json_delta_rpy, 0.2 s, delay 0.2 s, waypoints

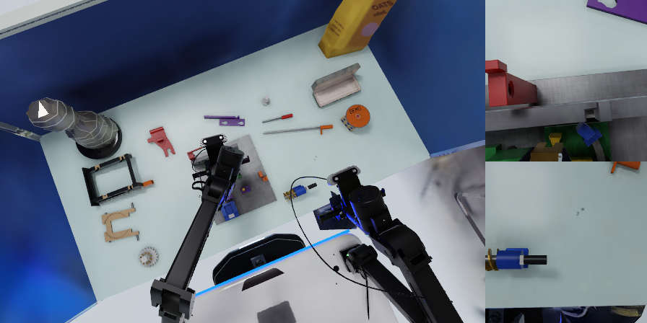R 221 -282 194, 47 -1 -88, -1 -100 0, 21. L 443 -20 72, 48 -5 -88, -10 -99 0, 16. Camera 284 -35 968, 14 -6 -99, -37 -93 0

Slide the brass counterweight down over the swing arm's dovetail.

{"right": {"position": {"x": -0.2, "y": -0.5, "z": 0.3}, "rotation": {"roll": 0.4, "pitch": 0.4, "yaw": -0.1}}, "left": {"position": {"x": 6.5, "y": -1.5, "z": 1.8}, "rotation": {"roll": 0.1, "pitch": -1.5, "yaw": 2.0}, "grip": 0.00}}
